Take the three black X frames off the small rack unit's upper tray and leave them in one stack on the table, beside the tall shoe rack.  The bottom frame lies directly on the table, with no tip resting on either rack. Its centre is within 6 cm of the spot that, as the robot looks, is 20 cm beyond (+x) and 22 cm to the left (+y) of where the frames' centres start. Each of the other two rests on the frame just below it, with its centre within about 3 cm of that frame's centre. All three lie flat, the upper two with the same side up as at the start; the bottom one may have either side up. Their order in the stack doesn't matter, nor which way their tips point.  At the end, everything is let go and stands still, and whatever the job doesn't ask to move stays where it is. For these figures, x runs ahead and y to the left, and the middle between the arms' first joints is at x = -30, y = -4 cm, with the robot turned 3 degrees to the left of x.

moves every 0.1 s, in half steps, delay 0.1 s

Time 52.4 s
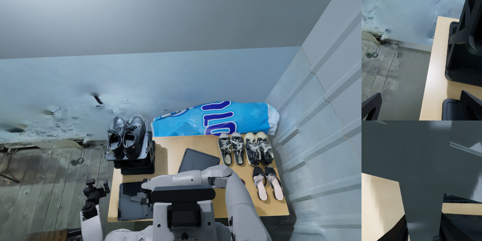C561 R450838308500599515401502487033e557769304 L371806309482562577597498524089e429775170

R490512497e497528466
R493516491
R500522484
R497510490
R495502493e497512486
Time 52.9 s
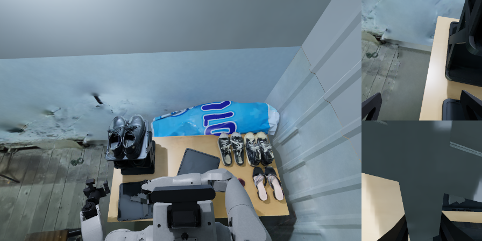C561 R449841309500599516401502487033e557773300 L371806309482562577597498524089e429775170

R492498495e497510486
R495502491
R497502492
R497502494
R496500496
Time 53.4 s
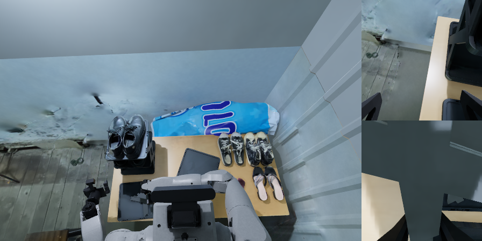C561 R448840309499599515401501487033e556774299 L371806309482562577597498524089e429775170

hold
hold
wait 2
R482512498
R462522494498500502490
R447524491
